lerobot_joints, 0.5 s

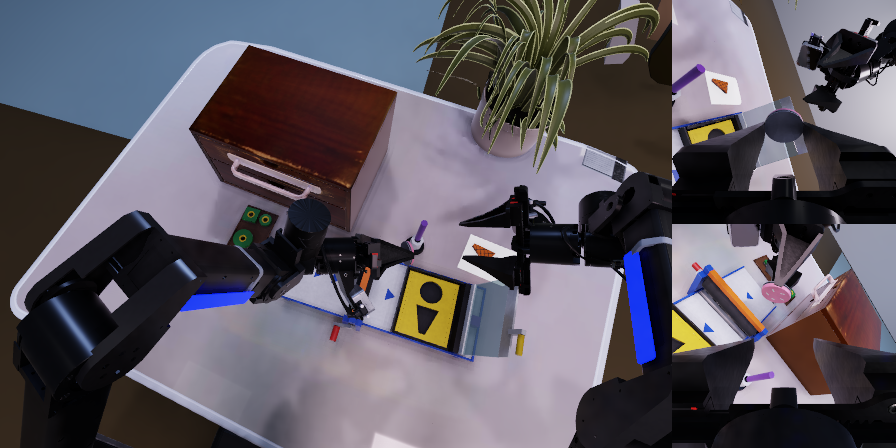R joints -5 144 135 -88 -60 24, 474 -148 263, -7 88 -48, 62 41 67, 57. L joints -26 125 62 54 39 128, 434 -56 232, 40 -89 -23, -33 -37 87, 39. Camera 225 -25 803, 36 14 -92, 32 -95 -2
{"right_j1.pos": -4.6, "right_j2.pos": 144.3, "right_j3.pos": 135.2, "right_j4.pos": -87.9, "right_j5.pos": -60.1, "right_j6.pos": 23.7, "right_grip.pos": 63, "left_j1.pos": -26.0, "left_j2.pos": 125.5, "left_j3.pos": 61.9, "left_j4.pos": 54.1, "left_j5.pos": 39.5, "left_j6.pos": 127.6, "left_grip.pos": 43}

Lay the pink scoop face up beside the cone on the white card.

{"right_j1.pos": -1.4, "right_j2.pos": 138.3, "right_j3.pos": 120.9, "right_j4.pos": -77.2, "right_j5.pos": -68.3, "right_j6.pos": 28.1, "right_grip.pos": 64, "left_j1.pos": -25.5, "left_j2.pos": 127.7, "left_j3.pos": 64.7, "left_j4.pos": 65.3, "left_j5.pos": 43.5, "left_j6.pos": 138.3, "left_grip.pos": 31}
